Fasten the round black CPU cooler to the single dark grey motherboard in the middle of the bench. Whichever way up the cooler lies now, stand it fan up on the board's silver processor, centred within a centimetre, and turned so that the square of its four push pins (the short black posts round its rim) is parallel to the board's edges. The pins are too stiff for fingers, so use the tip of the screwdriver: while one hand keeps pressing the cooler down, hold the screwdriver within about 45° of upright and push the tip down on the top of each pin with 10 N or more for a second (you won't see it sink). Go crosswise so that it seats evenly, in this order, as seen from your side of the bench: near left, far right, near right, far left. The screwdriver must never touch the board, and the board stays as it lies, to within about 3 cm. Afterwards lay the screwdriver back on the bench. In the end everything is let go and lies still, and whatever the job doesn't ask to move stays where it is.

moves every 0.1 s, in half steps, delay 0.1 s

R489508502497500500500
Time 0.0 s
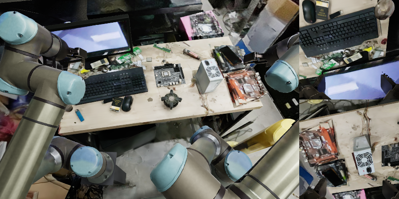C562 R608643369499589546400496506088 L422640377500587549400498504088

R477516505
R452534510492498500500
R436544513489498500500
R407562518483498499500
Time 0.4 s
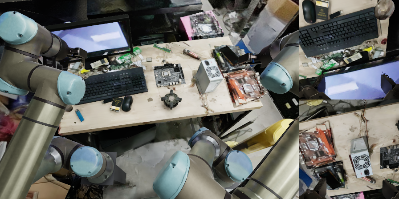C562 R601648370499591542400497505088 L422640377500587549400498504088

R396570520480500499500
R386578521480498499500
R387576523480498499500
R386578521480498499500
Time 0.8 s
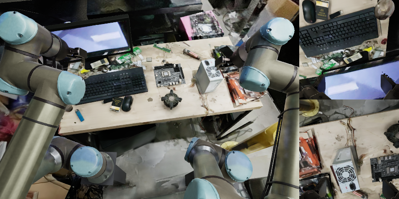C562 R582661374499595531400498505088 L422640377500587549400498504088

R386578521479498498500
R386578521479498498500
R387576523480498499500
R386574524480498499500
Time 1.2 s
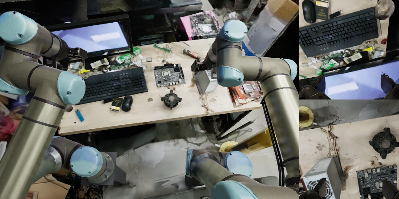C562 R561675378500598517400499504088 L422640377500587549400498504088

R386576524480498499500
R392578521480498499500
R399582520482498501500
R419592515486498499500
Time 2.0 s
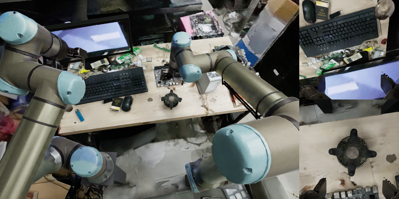C562 R533708383500600500400500502088 L422640377500587549400498504088

R497552500
R500524500
R499512499
hold
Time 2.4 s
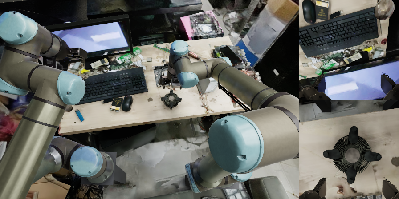C562 R532714383500600500400500502088 L422640377500587549400498504088

hold
R500512500500502500500
R501524499500504500500
R504548496500508500500
R506562495500508500500
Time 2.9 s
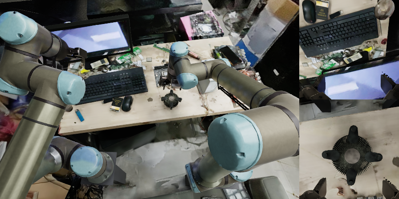C562 R532718383500600500400500504088 L422640377500587549400498504088

R506568495500508500500
R503562497
R502554496
R502548496
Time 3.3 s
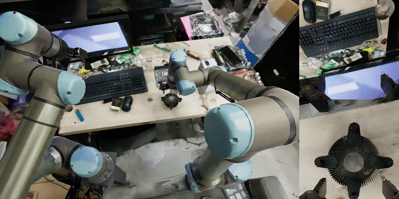C562 R533730382500600500400500507088 L422640377500587549400498504088

R500532492
R500520489
R500510489
R499506490
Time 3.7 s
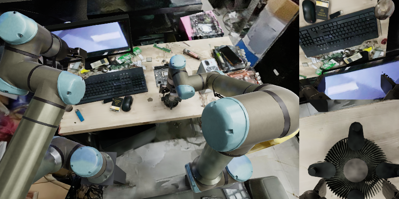C562 R533734380500600500400500507088 L422640377500587549400498504088

R499500496
hold
R499498501500500500460
R500498500500500500460
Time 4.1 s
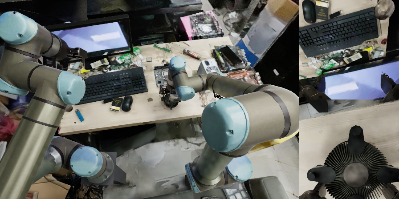C562 R533735380500600500400500507087 L422640377500587549400498504088

R500498500500500500460
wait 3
R499488501 L511502503500508500500
R499478501 L524506505500516500500
R500450503 L553514513501536499500
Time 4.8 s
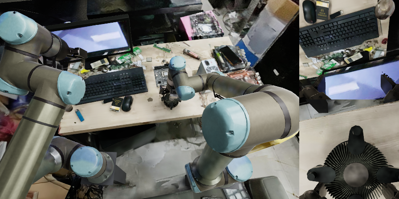C562 R533734380500600500400500507087 L423640377501587549400498506088

R500434503500500503490 L573520517503550497500
R501412513497498511490 L600524522510568496500
R502408520494498520490 L611526525514574495500
R504408537490496536490 L621530527520580495500
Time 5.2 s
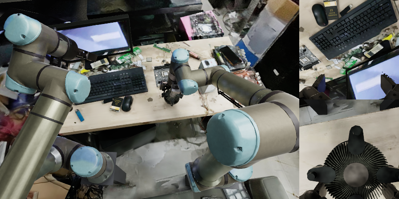C562 R533722380496600498400497507087 L437643380520585549408499539088

R505416544488494546490 L622530529526578495500
R509420557485492557490 L621530527533576494500
R509422560484492562490 L621530527538574494500
R510424564482492566490 L621530527544572495500
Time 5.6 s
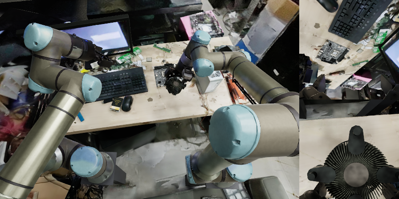C562 R534704390462592488407463504087 L462649386550573546442489580088

R510426564485492566490 L621528527547568495500
R510424564485494566490 L621528527553564492500
R510426564486494567490 L621528527557560491500
R510424564486494567490 L619530526561554490500
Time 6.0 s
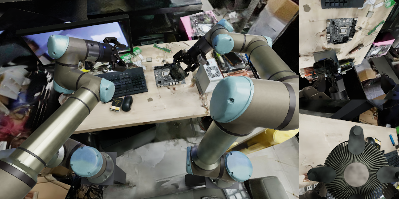C562 R536690401429567477431428506087 L484653391572555542477462589088

R512424566488496566490 L619530526564550490500
R513424564488496566490 L619530526568546488500
R513424564488498566490 L622530526573542487500
R513432559489498562490 L619528526575534487500
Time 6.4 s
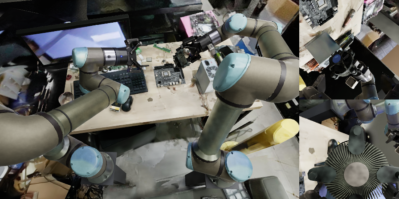C562 R538676412409529470466407512087 L506659396587532537497427569088

R512440551490500553490 L621526527577530486500
R510460537494500538490 L605524525571522486500
R506472527496500525490 L594522522563516485500
R504490513498500513490 L565514514544508489500
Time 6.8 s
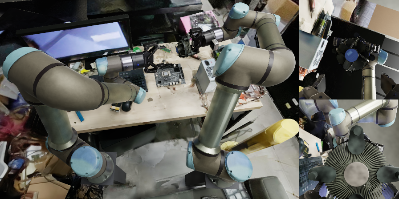C562 R539667419405502469492402516087 L525663400594507532497405530088

R501496507 L548510510531506493500
L521504505514502498500
L511502503506502500500
hold
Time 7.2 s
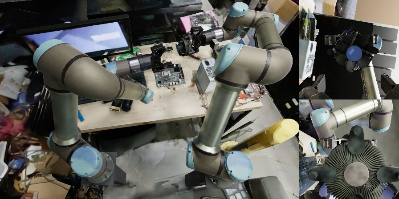C562 R540666420405500469495402517087 L531664402595500531495402517088

hold
hold
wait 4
L510500505499500499500
L521498508497500497500
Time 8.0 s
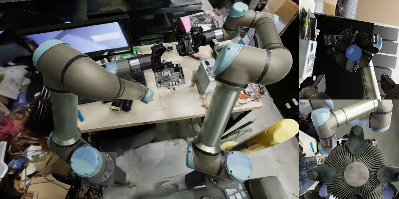C562 R540666420405500469495402517087 L531664402595500530495402517088

L545498516494500497500
L560496521492500497500
L567500522493500498500
L563502521
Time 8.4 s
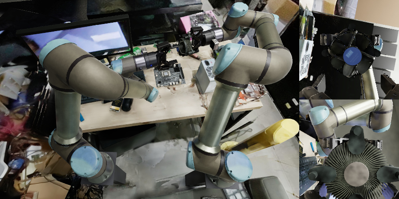C562 R540666420405500469495402517087 L541663405595499530493402521088

L552504517
L545504519
L529506517
L519508518
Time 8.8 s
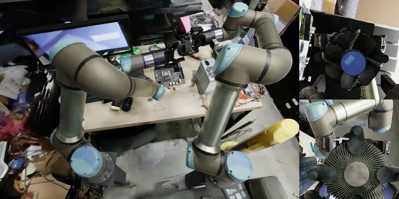C562 R540666420405500469495402517087 L549663409595499530493402521088

L508508512
L504506510
L501504504
L500504503
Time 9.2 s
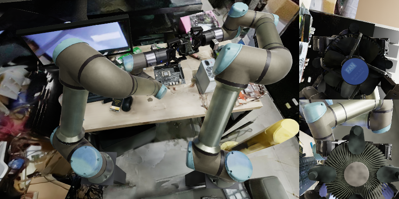C562 R540666420405500469495402517087 L550663411595500530493402521088

L500504500499500501460
L500504500499500501460
L500504500499500501460
L500502500499500501460
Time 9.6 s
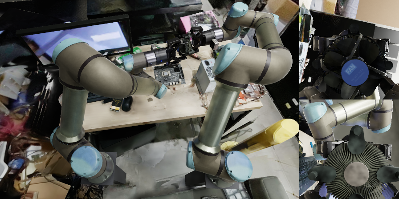C562 R539666421405500469495402517086 L550663411595500530493402521086

L500502500499500501460
hold
hold
hold
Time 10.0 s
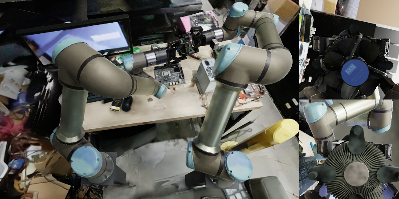C562 R539666421405500470495402517086 L550663411595500530494403521086

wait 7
R501500499500500500514
hold
hold
hold
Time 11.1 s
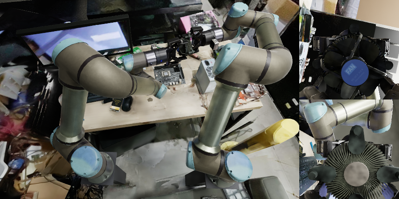C562 R539666421405500469495402517088 L550663411595501530494403522086

R500502503
R500502506
R497502511
R495502515
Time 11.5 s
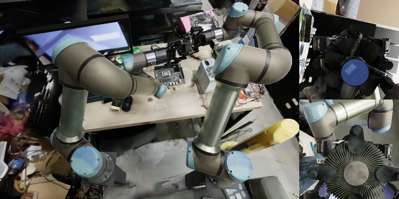C562 R540667421405500469495402517088 L550663411595501530494403522086

R504504519
R513504520
R539502521 L499500499
R559500525 L496500498
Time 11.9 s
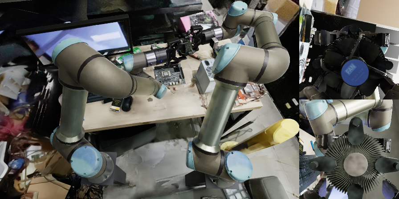C562 R541667425405500469495402517088 L550664411595501530494403522086

R580502524503500494500 L485500495
R585504524505500490500 L476500492
R576508514509502475500 L464502490496500501490
R562512508514504465500 L459506491491500503490
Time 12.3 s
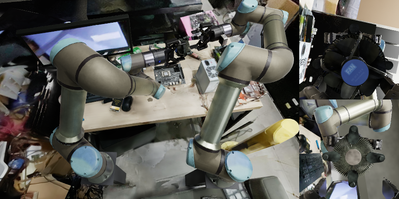C562 R556668429405506469489402514088 L546664409595501530494403522086

R536514491522506450500 L459518500473498509490
R523514484526508443500 L466528507457496515490
R511514476526508437460 L477542519435492524490
R509512478528508436460 L483550526425488528490
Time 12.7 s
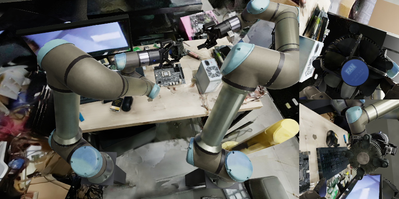C562 R561671426412542477456410501088 L540669411594517530502411545086

R505512479525508444460 L489556532418478532490
R505510482523508451460 L489552535421472532490
R503508486515504467460 L490552534422466534490
R502504490512502475460 L490554534425462534490
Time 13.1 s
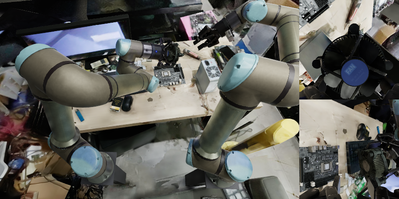C562 R562673423430571489430429492035 L537680417582551527506446584086

R502502496506500489465 L490554531429456536490
R500500497503502494481 L489554532432452536490
R500498500500500500492 L490552531438446539490
L490554534442442540490
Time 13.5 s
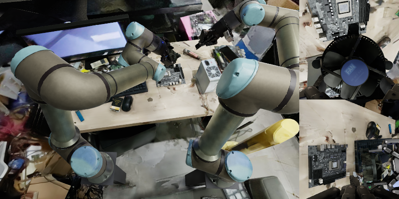C562 R563674423434574491426433490000 L535690422559578519485487598086

L492556532447438543490
L490558534450434543490
L489556532459432547490
L489558532464432547490
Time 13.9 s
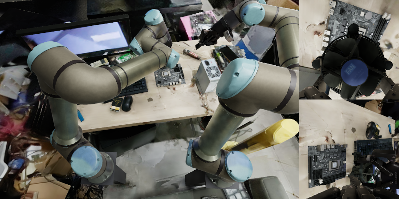C562 R563673422434574491426433490000 L533699427532594510452507588086

L490564528476442542490
L495572524482450536490
L497576514489466524490
L498572510492478515490
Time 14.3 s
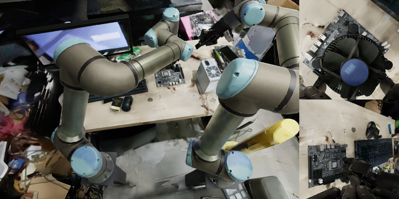C562 R563673423434574491427433490000 L531711432505600502423503564086

L500558503497492506490
L501546501
L503522500
L501512499
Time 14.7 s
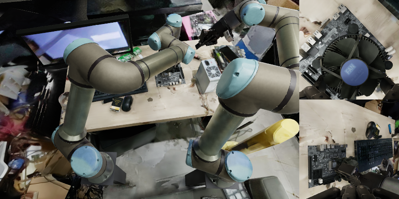C562 R563673423434574491427433490000 L531720433500600500419500559086

L500504500
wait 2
L503514500
L504524499
L507544499500498500490
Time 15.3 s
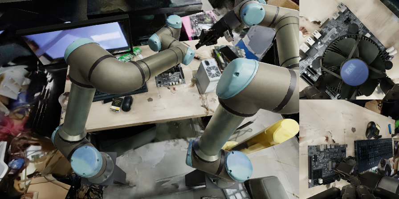C562 R563673423434574491427433490000 L531723433500600500419500559086

L507558499
L506558500
L501550499
L501530499
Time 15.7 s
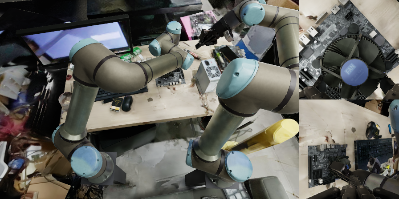C562 R563673423434574491427433490000 L532731433500600500418500558086

L501520499
L501508499
L501504499
hold
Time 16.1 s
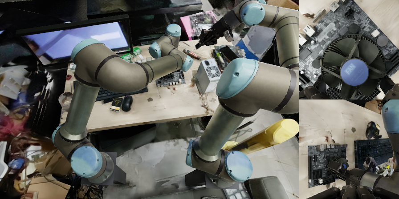C562 R563673423434574491427433490000 L532734433500600500418500558086

hold
hold
L501500499500498500514
hold
L501498501
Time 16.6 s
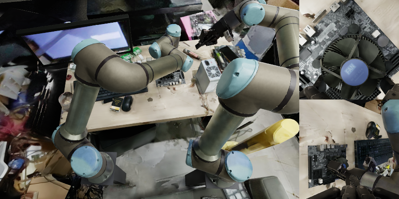C562 R563673423434574491427433490000 L532734433500600500418500557087

L503498503
L505482506
L505468506
L504444504
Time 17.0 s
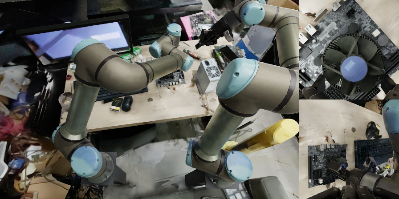C562 R563673423434574491427433490000 L532732434500600500418500557088

L501428504
L501436504
L501454501
L501478501
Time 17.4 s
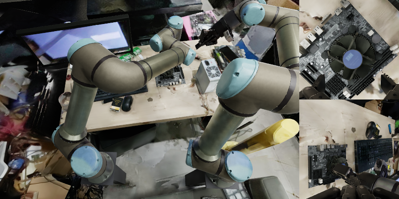C562 R563673423434574491427433490000 L533722434500600500418500557088

L501488501
L500496503
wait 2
L503488509
L504476516
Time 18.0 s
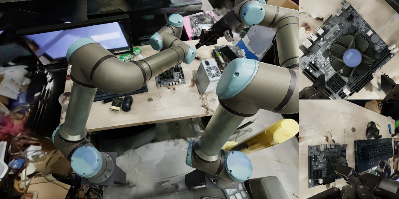C562 R563673423434574491427433490000 L533720434500600500418500557088

L514464530499490496488
L521462540496478493488
L538464552492454483490
L546470555488438478500
